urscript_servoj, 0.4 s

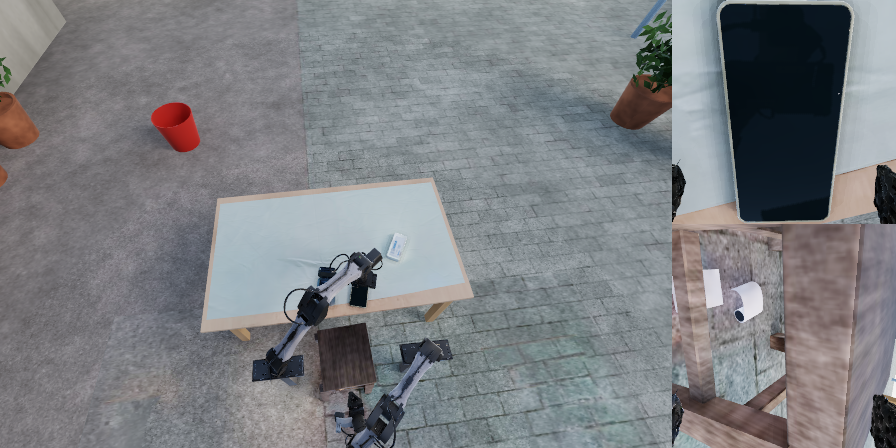R joints 133 186 124 -65 45 54, -138 14 259, 81 17 -56, 56 -1 83, 93. L joints -52 138 129 -77 -1 -37, 302 -66 588, 5 -4 -100, -26 -96 3, 94. Camera -199 92 1910, 53 -5 -85, -10 -99 0
servoj([2.3220, 3.2545, 2.1705, -1.1352, 0.7891, 0.9407]) # right
rq_move(2) # right
servoj([-0.9064, 2.4006, 2.2495, -1.3502, -0.0131, -0.6438]) # left
rq_move(0) # left

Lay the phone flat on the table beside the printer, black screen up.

servoj([2.3147, 3.3035, 2.1617, -1.1330, 0.8693, 0.9207]) # right
rq_move(1) # right
servoj([-0.9163, 2.4171, 2.2273, -1.3288, -0.0478, -0.6616]) # left
